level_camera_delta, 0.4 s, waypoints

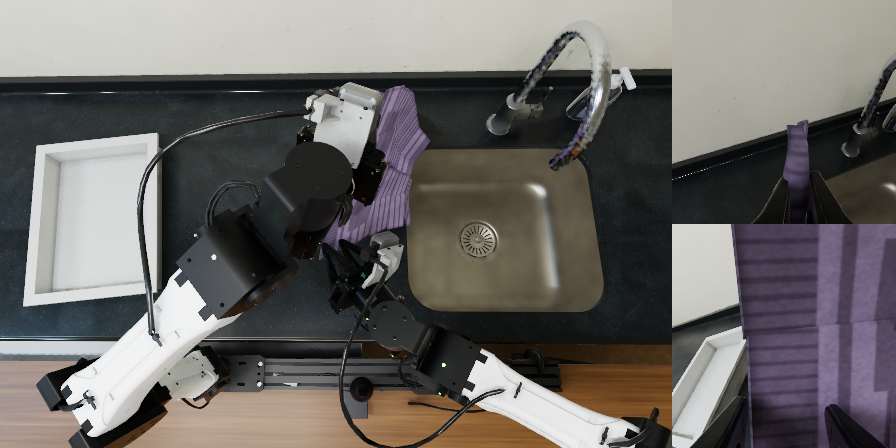R -18 663 124, -58 25 77, 73 58 37, 34. L 26 460 243, 44 33 84, 89 1 -46, 11. Camera 915, -3 97 24, 100 3 0

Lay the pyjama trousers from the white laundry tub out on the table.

R500486502502500504499 L500500500500501501489
